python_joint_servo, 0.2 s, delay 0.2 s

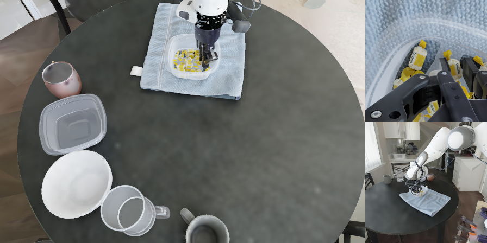R joints 8 46 -12 -96 14 140 61, 677 -31 21, -1 0 -100, 95 32 0, 22. Camera 1219 -107 655, -45 0 -89, 1 100 0
arm.servo_j([0.135, 0.798, -0.201, -1.674, 0.239, 2.452, 1.067])
arm.gripper.move(0.022)

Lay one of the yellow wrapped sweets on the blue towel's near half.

arm.servo_j([0.142, 0.784, -0.204, -1.684, 0.237, 2.453, 1.069])
arm.gripper.move(0.000)
